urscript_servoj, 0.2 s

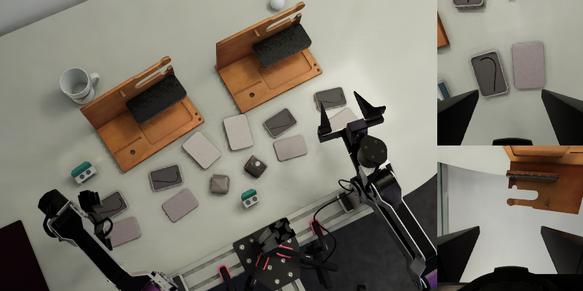R joints 3 2 2 -7 13 -4, 234 -322 187, 98 -17 -14, 16 98 -11, 89. L joints 23 84 54 -60 11 -56, 230 354 108, 9 -16 -98, -98 17 -11, 77. Camera -22 148 1407, 23 -11 -97, -44 -90 0
servoj([0.0561, 0.0420, 0.0428, -0.1216, 0.2310, -0.0785]) # right
rq_move(0) # right
servoj([0.3976, 1.4646, 0.9429, -1.0437, 0.1839, -0.9747]) # left
rq_move(33) # left

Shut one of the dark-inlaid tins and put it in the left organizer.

servoj([0.4964, 1.6137, 0.8281, -0.9367, 0.2171, -0.9502]) # left
rq_move(35) # left
